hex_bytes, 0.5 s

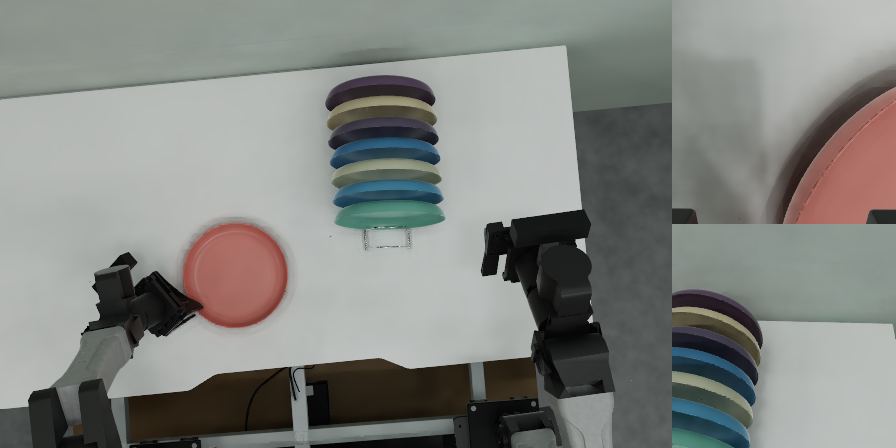R 253 1069 49, -12 63 77, 99 2 14, 73. L -268 1388 -83, 34 90 26, 67 -42 61, 22. Camera 1415, 0 100 6, 100 0 0

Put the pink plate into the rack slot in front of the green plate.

8008008008008008000227F77FD8058028017E8A3C
